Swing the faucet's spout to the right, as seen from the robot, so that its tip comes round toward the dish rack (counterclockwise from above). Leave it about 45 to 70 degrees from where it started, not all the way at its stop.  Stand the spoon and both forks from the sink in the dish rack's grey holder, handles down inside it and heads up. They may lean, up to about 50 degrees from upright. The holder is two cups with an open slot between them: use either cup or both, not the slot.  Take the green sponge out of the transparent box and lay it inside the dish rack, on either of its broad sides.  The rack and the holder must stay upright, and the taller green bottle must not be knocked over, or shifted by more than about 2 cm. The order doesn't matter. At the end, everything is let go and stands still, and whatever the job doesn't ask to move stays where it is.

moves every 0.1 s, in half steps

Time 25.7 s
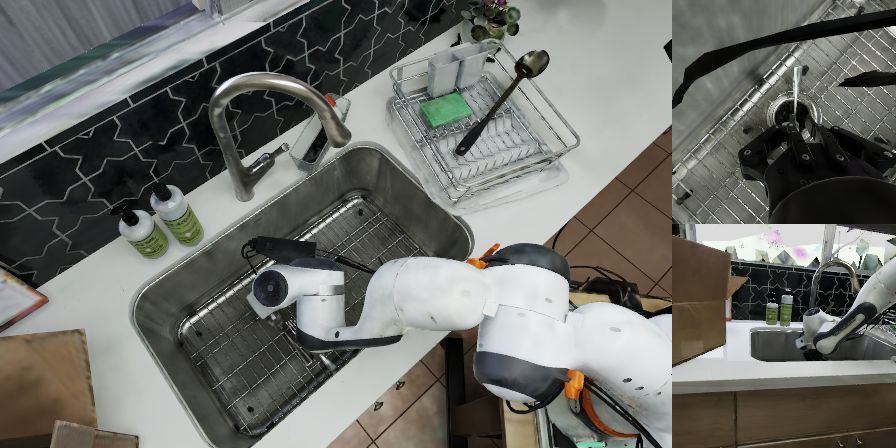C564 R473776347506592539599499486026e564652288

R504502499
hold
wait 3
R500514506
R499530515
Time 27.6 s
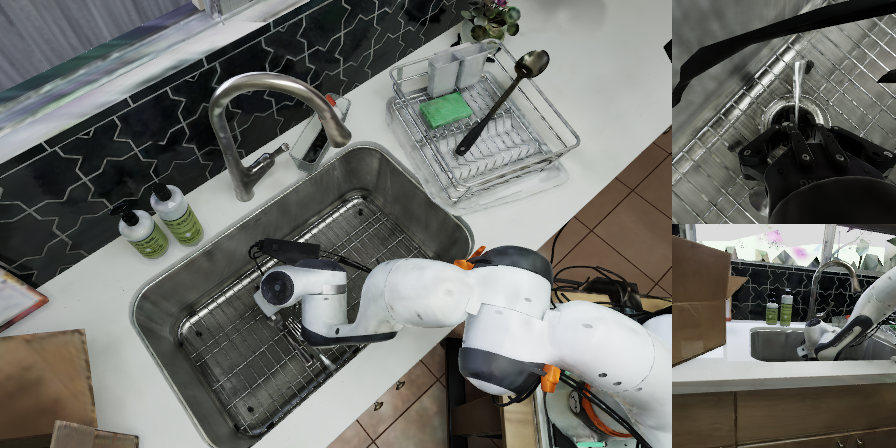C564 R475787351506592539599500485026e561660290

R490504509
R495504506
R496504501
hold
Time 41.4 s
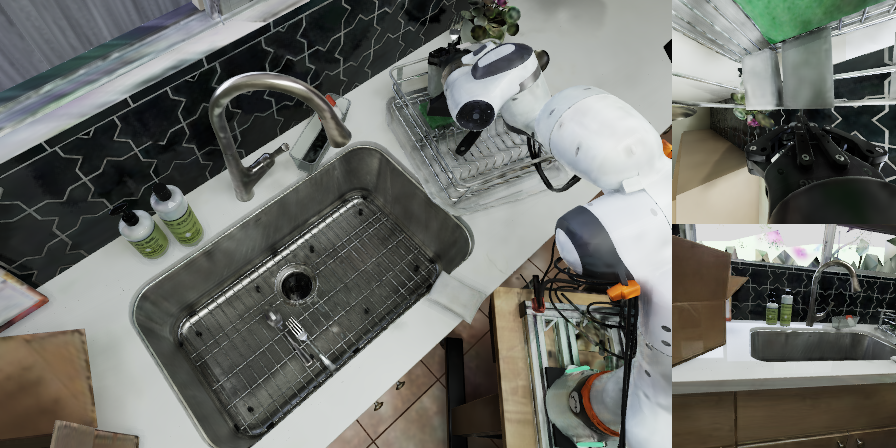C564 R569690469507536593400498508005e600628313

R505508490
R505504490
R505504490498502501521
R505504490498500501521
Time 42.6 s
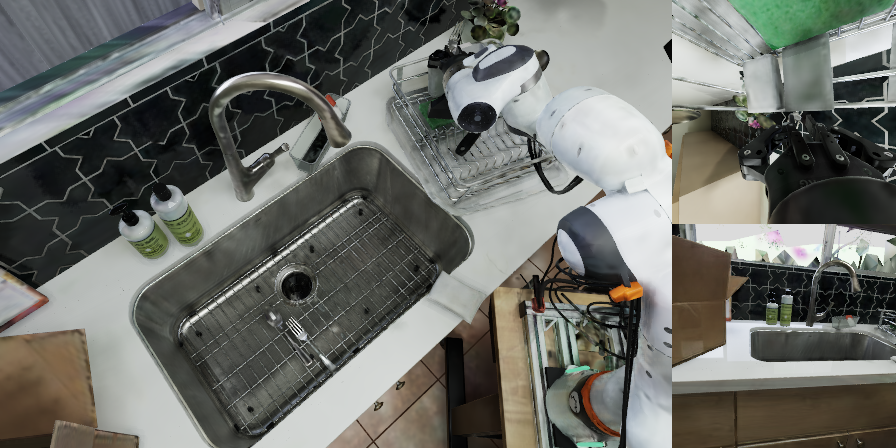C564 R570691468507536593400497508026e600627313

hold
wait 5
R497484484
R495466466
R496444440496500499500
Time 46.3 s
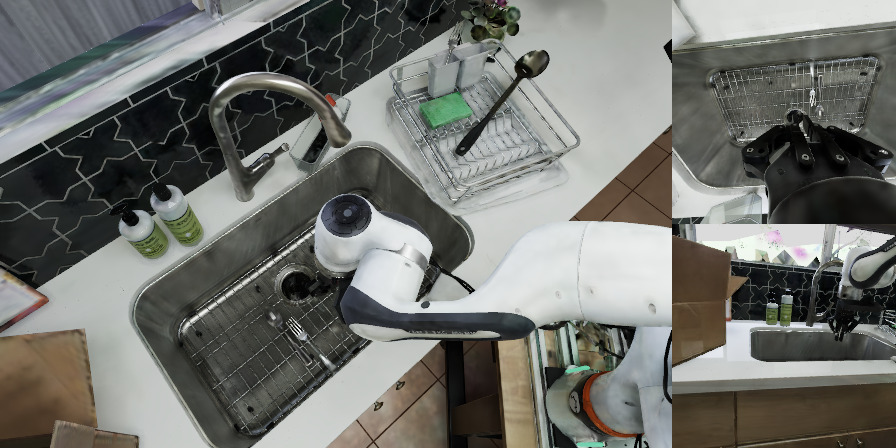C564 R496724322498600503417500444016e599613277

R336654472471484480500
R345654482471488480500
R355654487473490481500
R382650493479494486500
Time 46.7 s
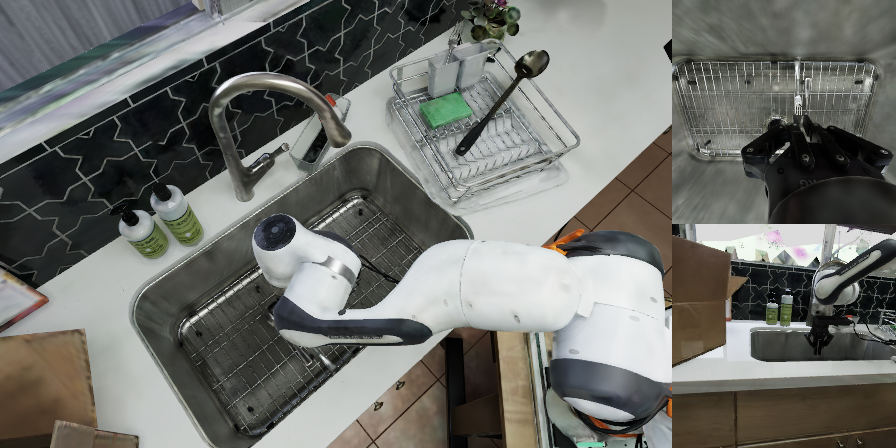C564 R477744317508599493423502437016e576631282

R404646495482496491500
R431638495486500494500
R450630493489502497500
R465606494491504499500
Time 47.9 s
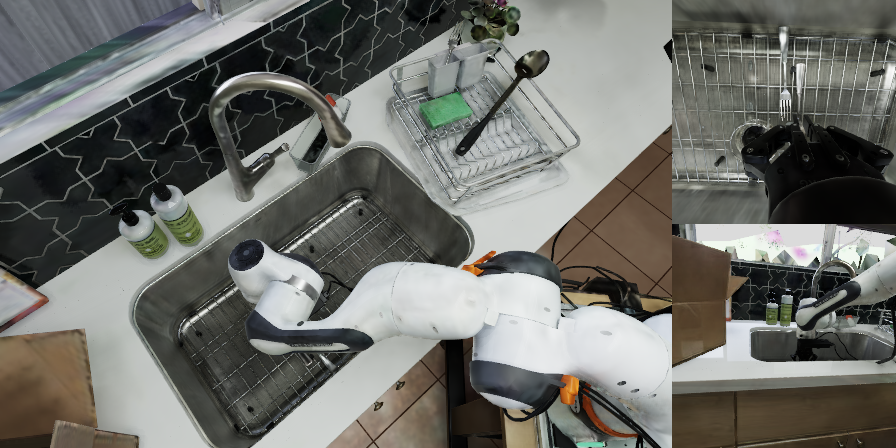C564 R466771315511599487424500435016e562655286

R496514501
R497506499
hold
R501496496
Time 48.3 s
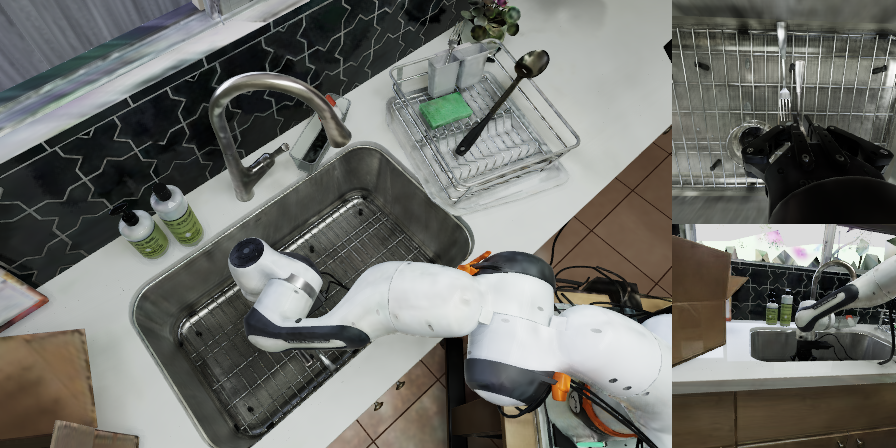C564 R466773315511598486423499436016e561657287

R503494497
R504496499
R504498501
R504498501
R504498501
R504498501
R504498501
R504498501
R504498501
R504498501
R504498501
R504498501
R504498501
R504498501
R508518491
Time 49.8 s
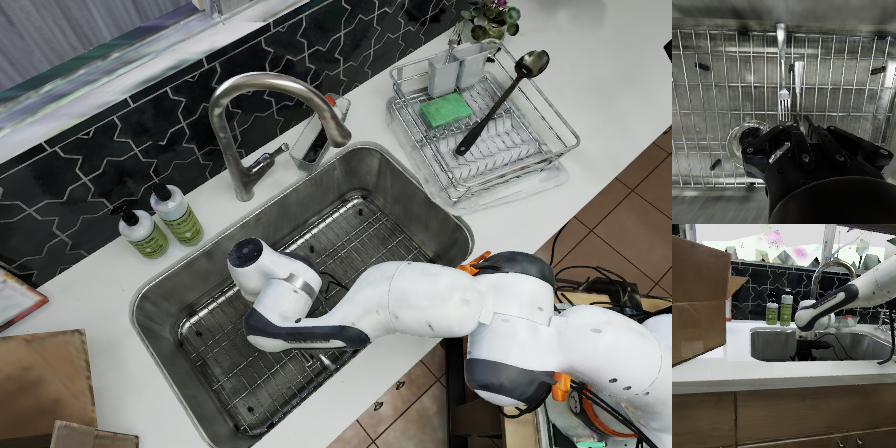C564 R466773315511598485423499436016e561657287

R511538482
R509550482
R501554485
R495548491
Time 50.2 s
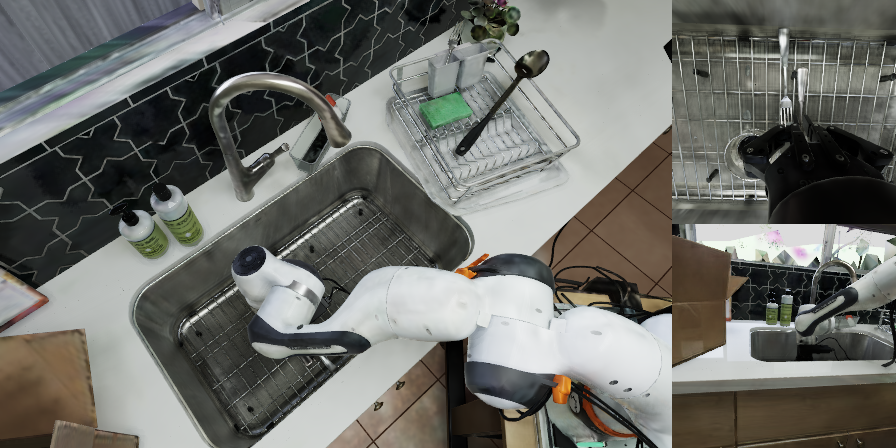C564 R469777312514598485424501435016e561657286

R489544497502502506500
R485540500502502506500
R484538501502502506500
R483530499502502506500
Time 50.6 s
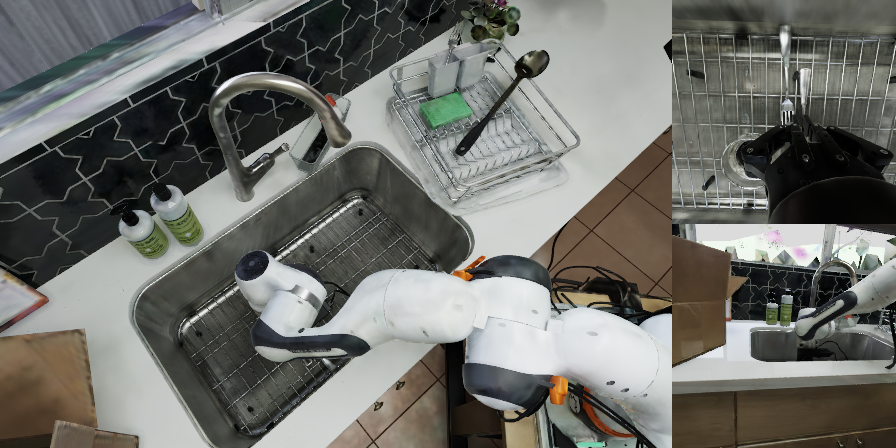C564 R470781312514598485424501435016e560659286

R481524500502502506500
R479520500502500506500
R479520500502502506500
R480518502502502506500
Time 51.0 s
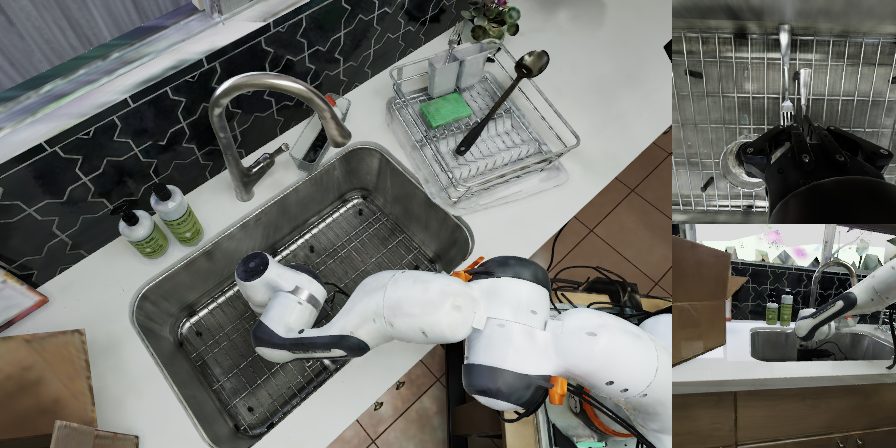C564 R470782311514598485424501435016e560659286

R480518502502502506500
R484518501
R486514502
R500500500500500500500
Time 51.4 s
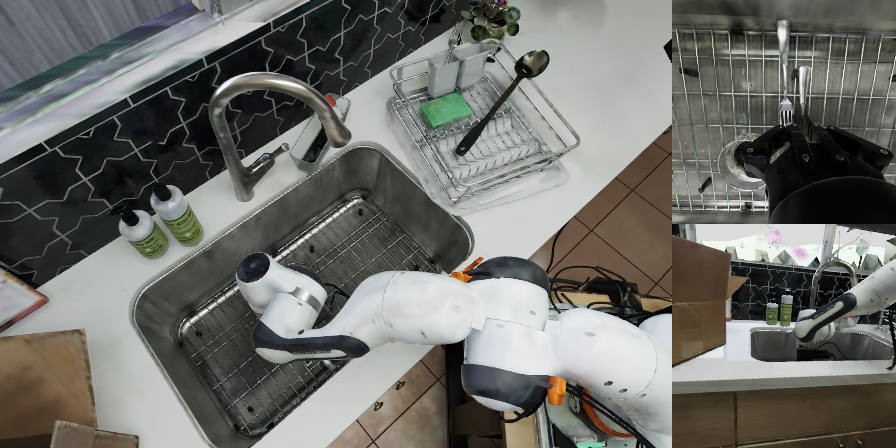C564 R469782311513598486424501435016e560659286

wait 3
R494494500501500502500
R489490499503500503500
R489490499
R492490501
R496490501
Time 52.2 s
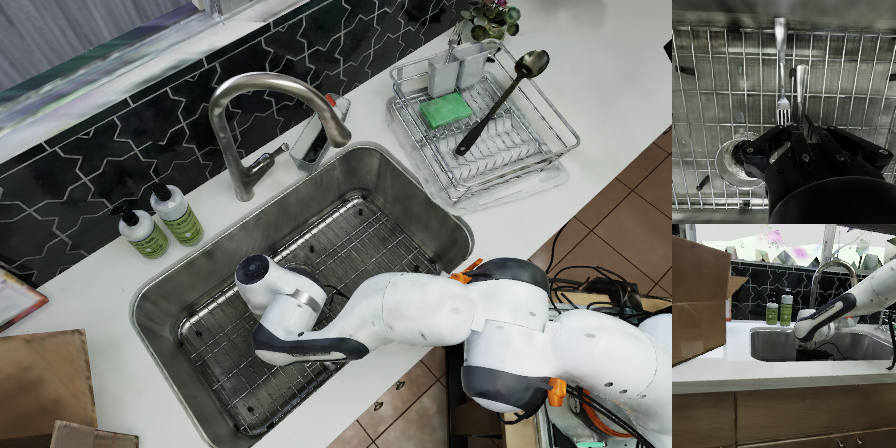C564 R468782311512598486424500435016e560659285

R497490503
R497490505
R497490503
R499490503
R498492501
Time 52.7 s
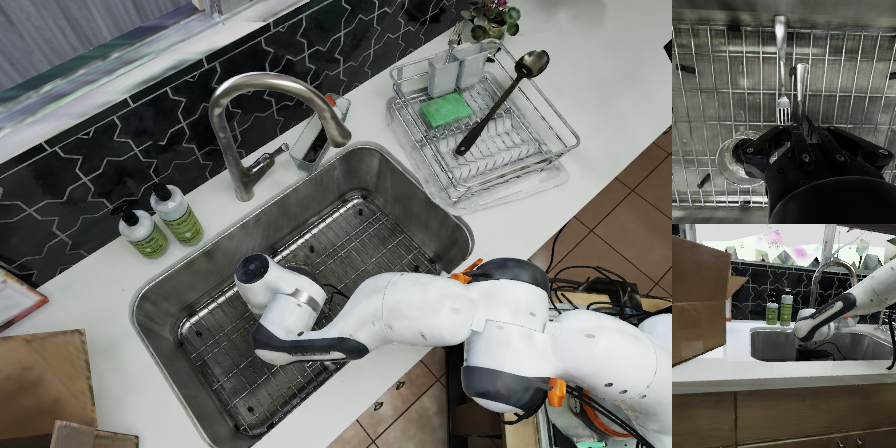C564 R468782312511598487424500435016e560659285

R500494500
R502496499
R502498499
hold
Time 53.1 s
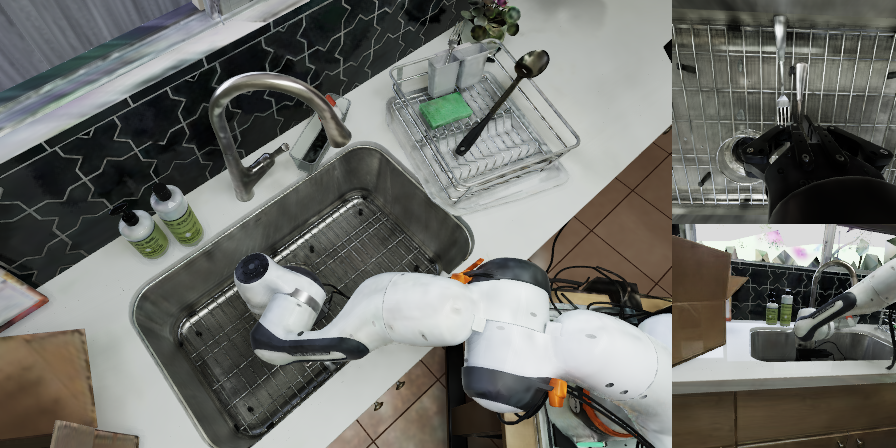C564 R467781312511599487424500435016e560659285

R504500499
R504500499
R504500499
R504500499
R504500499
R504500499
R504500499
R504500499
R504500499
R504500499
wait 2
R502502499
R502508499
R503512501
R503516501499498498500
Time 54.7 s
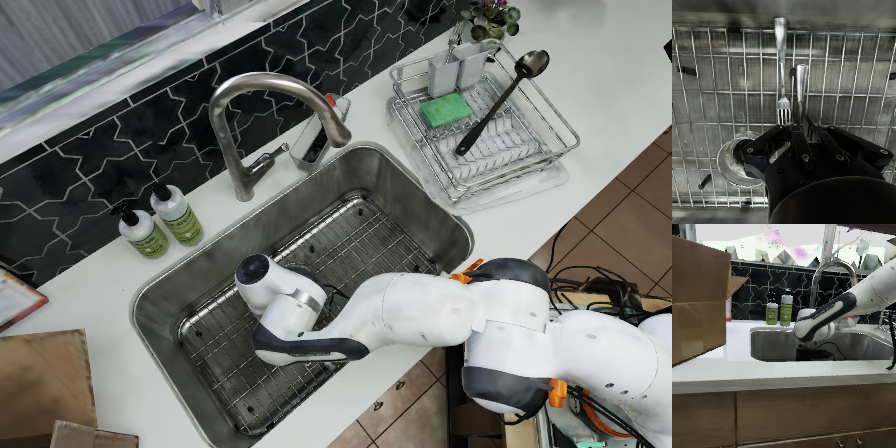C564 R468782311512598487424501436016e560659285

R499514503
R496512501
R494512502
R494512502
R494512502
R495512504
R495512504
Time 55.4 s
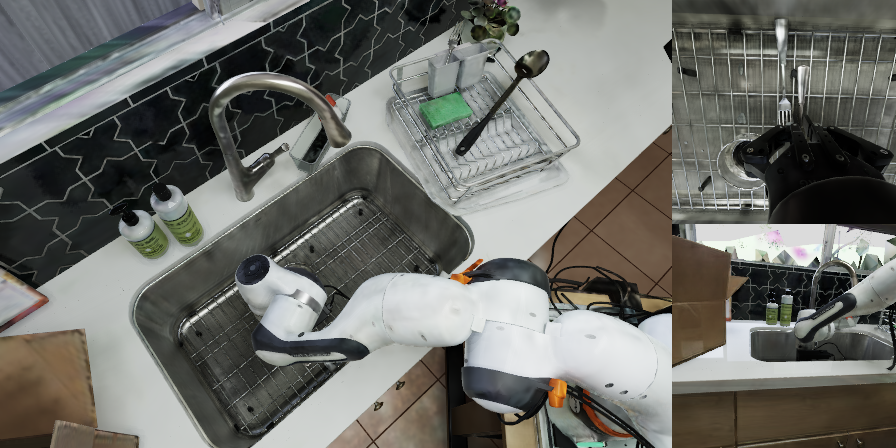C564 R469782311512598487424501436016e560659285

R493510504
R493510504
R493510504
R495510504
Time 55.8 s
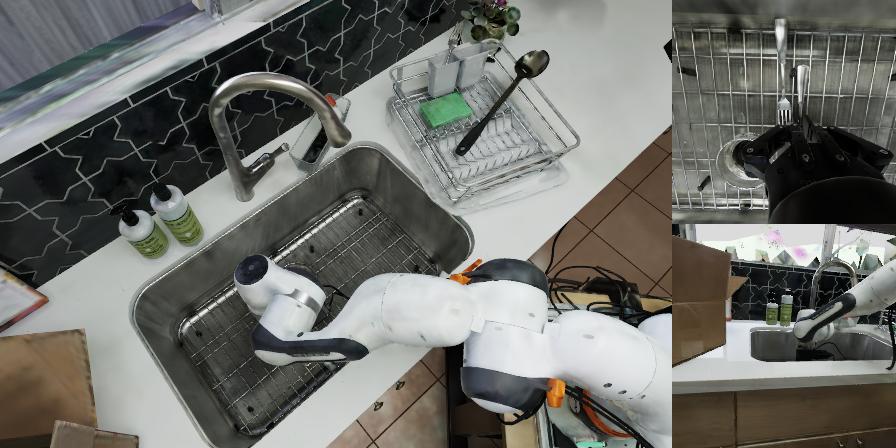C564 R468782311513598487424501435016e560660285

R497510503501500502490
R497510503501500502490
R497510503501500502491
R497506503
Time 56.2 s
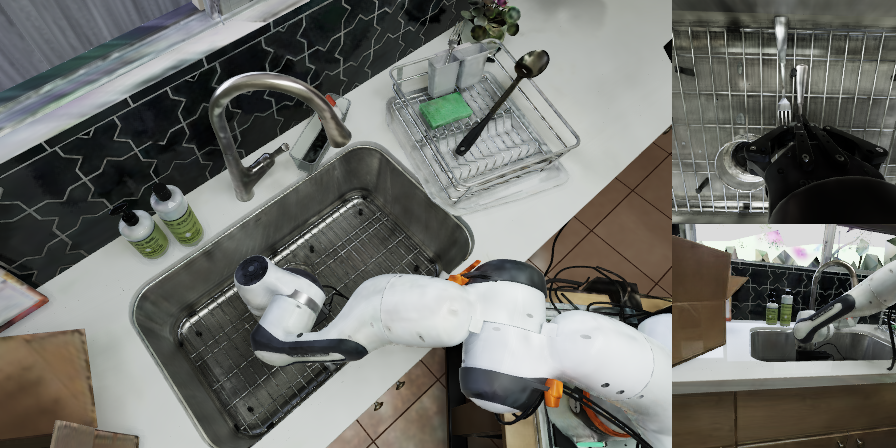C564 R469783311513598486424501435006e560661285

R497496503
R497496503
R497494503
R497494503
R497494503
R497494503
R497494503
R497494503
R497494503501500502490
R499494503
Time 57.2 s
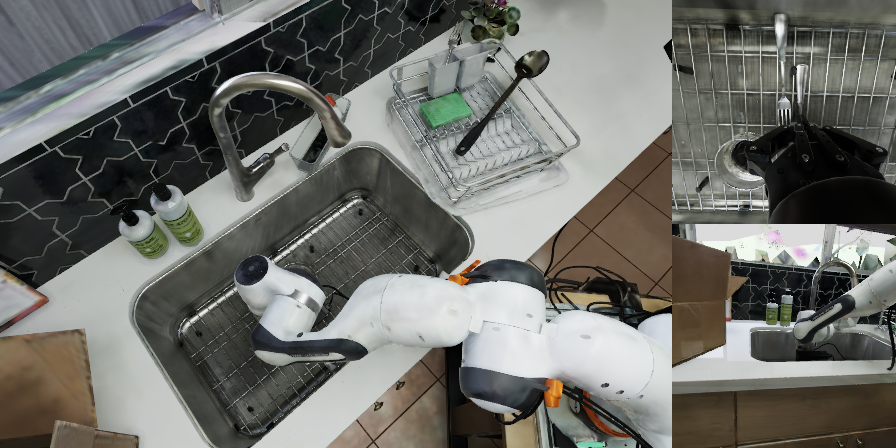C564 R468784312512598487424501435005e560661285

R500496500
R502496499
R502496499
R502496499
R502496499
R502496499
R502496499
R501496497
R501496497
R501496497
R501496497
R501496497
R501496497
R504498499
R504498499
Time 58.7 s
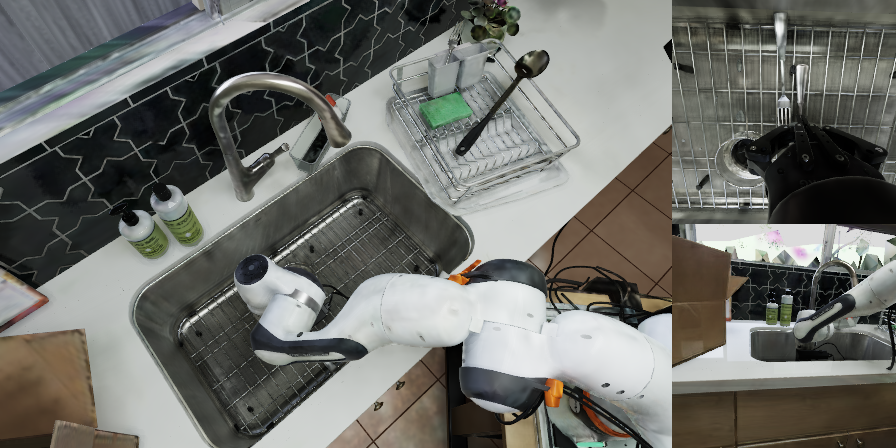C564 R468783312512598487424501435005e560660285

R504500499
R504500499
R504500499
R504500499
R504500499
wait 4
R506474505
R512450513
R525410526
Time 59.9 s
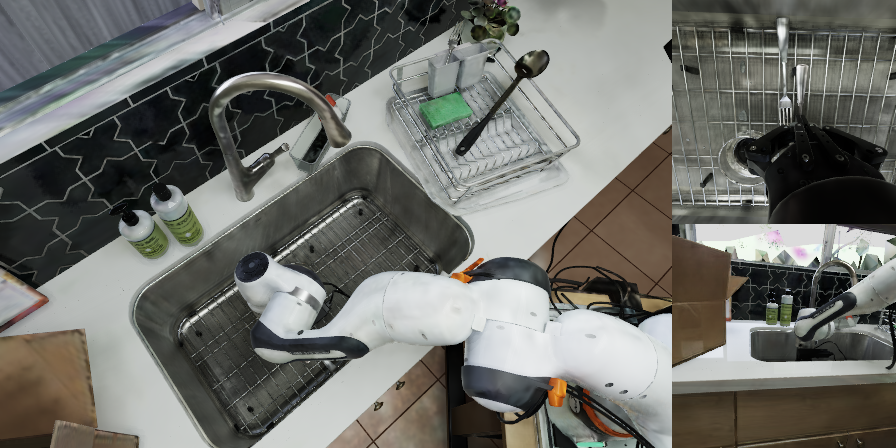C564 R469780313512598487424501435004e561657285

R537380537
R562354543503506501496
R582340547503510503496
R605332546506516505496
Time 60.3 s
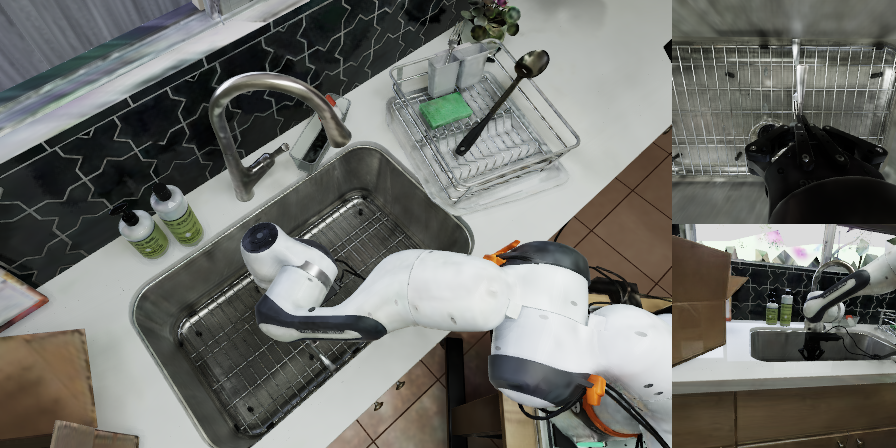C564 R475760320510599487422500438004e568643285

R621330544508518504496
R631330542508520506496
R633332544510520505496
R632332546514522506496
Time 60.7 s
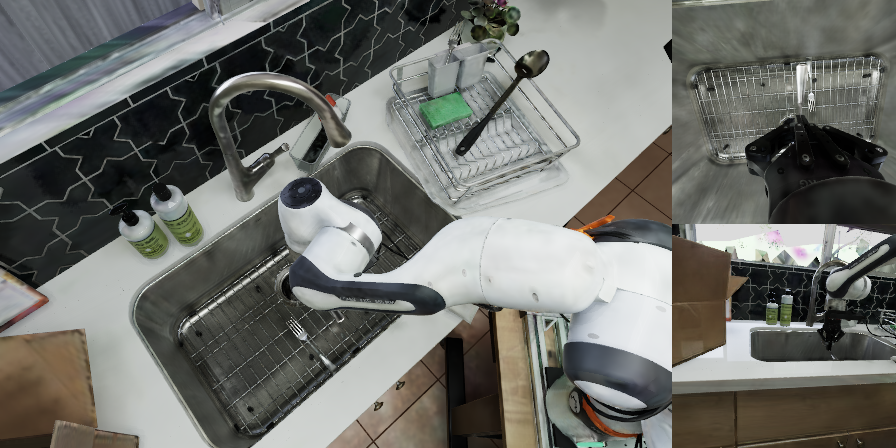C564 R492734329506599489417499445004e585623283

R627334550516522505496
R620334554521524508496
R614336560526526509496
R609336566530528509496
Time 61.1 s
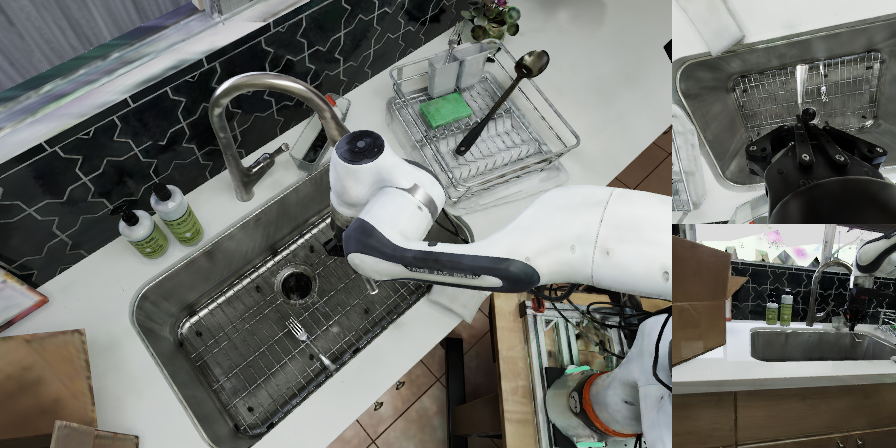C564 R508712338503600495412500452004e604610280

R605336572533528511496
R602336577533528513496
R599336582536530514496
R599340594536530514496
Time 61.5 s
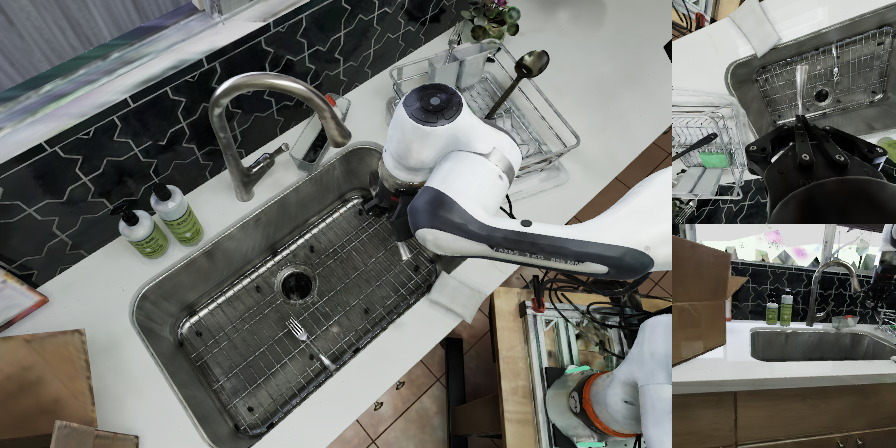C564 R526686350498599512407502464004e627604276

R596344604538530515496
R592360626540530515496
R588374646542528514496
R577402669544528513496
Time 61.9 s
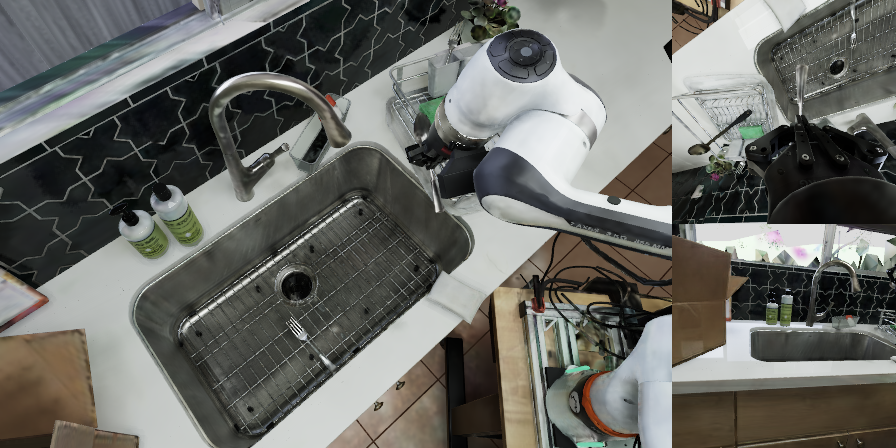C564 R543666367494595529403502475004e640603273

R564422689547526515496
R549448707549524514496
R537466717548522512496
R531480723547520510496
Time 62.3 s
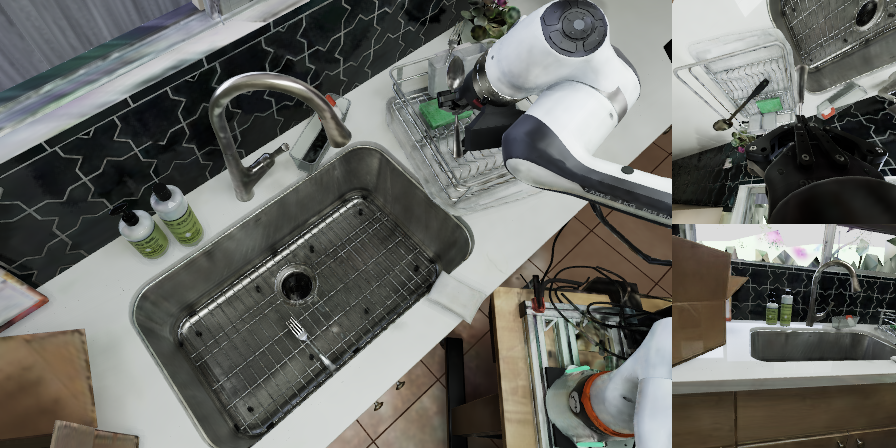C564 R556659394492587548401499485004e641603273

R524486729547520508496
R522484734549520508496
R522480741550520507496
R520476743550518507496
